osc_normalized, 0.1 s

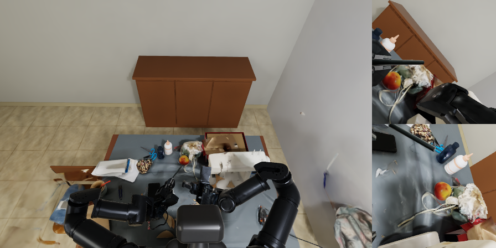R 383 -1 220, 61 27 -74, 2 -94 -33, 107. L 396 119 223, 93 -32 -18, -36 -72 -59, 8. Camera -80 44 1269, 65 0 -76, 1 -100 1

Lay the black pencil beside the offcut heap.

[0.023, 0.032, 0.006, 0.028, -0.007, -0.032, -1.00, 0.000, 0.000, 0.000, 0.000, 0.000, 0.000, 1.00]
